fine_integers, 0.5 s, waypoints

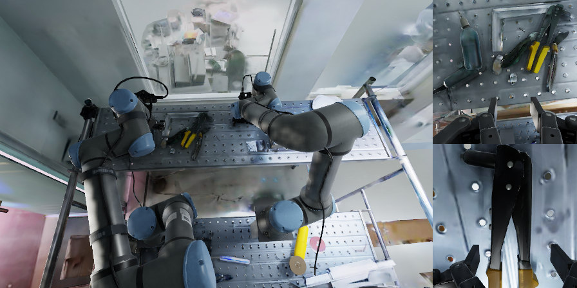R 585 -247 493, 0 0 -100, 99 -13 0, 81. L 366 241 750, 28 -3 -96, -9 -100 0, 42. Camera -117 -4 1531, 46 -2 -89, -4 -100 0
58475,-24651,49333,23631,20664,54,8146,36626,24070,74999,30933,-1399,4408,4182

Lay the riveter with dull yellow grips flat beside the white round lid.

58056,-24854,46745,23625,20682,28,8179,36629,24070,75004,30936,-1399,4429,4185
